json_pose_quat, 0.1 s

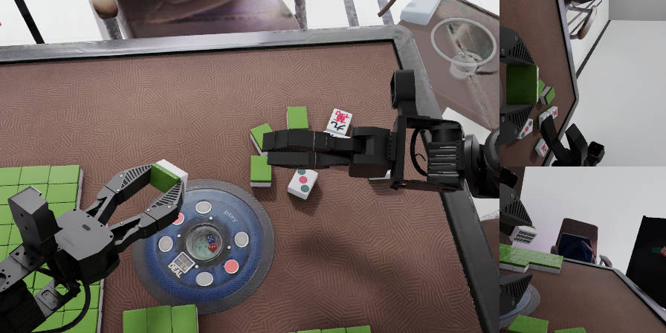R 533 -27 133, 19 97 -13, 22 -17 -96, 63. L 486 129 139, 72 -64 -26, -63 -76 14, 49. Camera 161 28 752, 49 -3 -87, -7 -100 0
{"right": {"position": [0.533, -0.027, 0.133], "rotation": [0.646, -0.750, -0.021, -0.143], "gripper": 0.063}, "left": {"position": [0.486, 0.129, 0.139], "rotation": [0.258, 0.759, -0.230, 0.552], "gripper": 0.049}}

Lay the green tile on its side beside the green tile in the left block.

{"right": {"position": [0.536, -0.041, 0.124], "rotation": [0.599, -0.777, -0.080, -0.173]}, "left": {"position": [0.489, 0.158, 0.130], "rotation": [0.227, 0.802, -0.205, 0.513], "gripper": 0.007}}
